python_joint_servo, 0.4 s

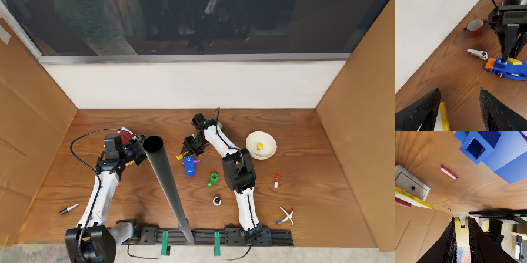R joints 25 123 103 -63 -44 73, 349 42 143, -23 66 -72, -75 -59 -30, 17. L joints 6 68 52 -24 37 51, 343 185 245, 66 -54 -52, -74 -59 -33, 43. Camera -91 -44 1017, 55 2 -83, 1 -100 -1
right.servo_j([0.434, 2.148, 1.799, -1.104, -0.774, 1.282])
right.gripper.move(0.017)
left.servo_j([0.104, 1.194, 0.912, -0.426, 0.651, 0.890])
left.gripper.move(0.043)

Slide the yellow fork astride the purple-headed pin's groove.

right.servo_j([0.298, 2.092, 1.795, -1.095, -1.041, 1.330])
right.gripper.move(0.000)
left.servo_j([-0.156, 1.214, 0.745, -0.144, 0.708, 0.823])
left.gripper.move(0.042)
